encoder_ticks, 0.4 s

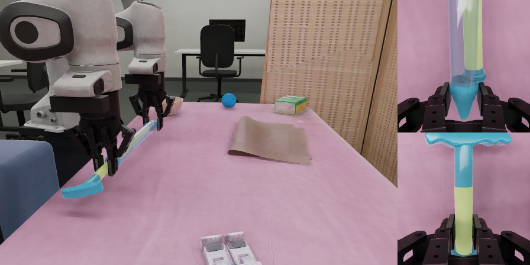R joints 18 -3 5 -170 0 168 68, 293 -125 57, 0 -1 -100, -100 -1 0, 17. L joints -8 -3 -6 -171 -1 168 34, 301 177 53, -1 0 -100, -100 3 1, 29. Camera 555 -628 313, -14 94 -33, 99 15 0
2248,2018,2110,110,2046,3954,2818,17,1957,2013,1975,97,2038,3961,2430,29

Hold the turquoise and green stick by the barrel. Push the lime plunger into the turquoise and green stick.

2249,2101,2095,107,2032,4040,2819,0,1946,2108,1995,108,2136,4048,2343,0
